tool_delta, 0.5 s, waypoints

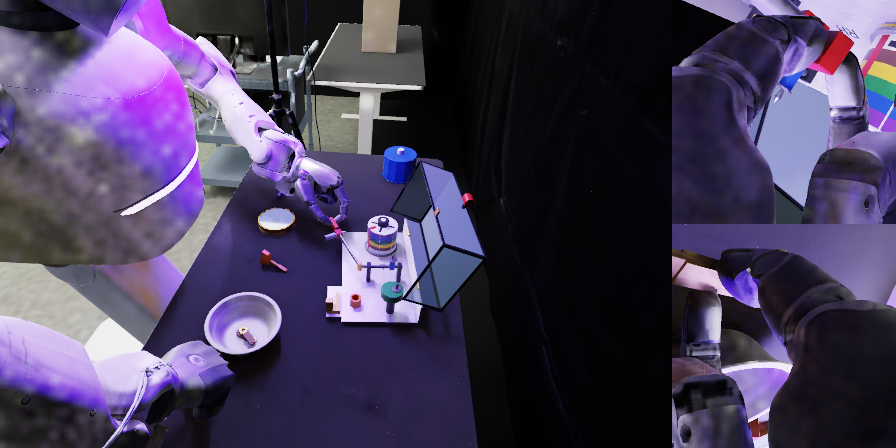R -222 607 345, -18 96 21, -85 -5 -52, 9, tips -44 -83 191, -42 -102 195, -27 -77 97, -7 -80 92, 12 -87 82. L -9 585 734, 20 74 -64, 95 0 30, 6, tips -42 84 185, -41 103 190, -27 81 97, -7 82 90, 12 88 79. Camera 653, 0 63 78, 100 0 0

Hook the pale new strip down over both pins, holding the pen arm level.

R476390429511500519491i500500500 L500500500500500500494t500500500i500500500
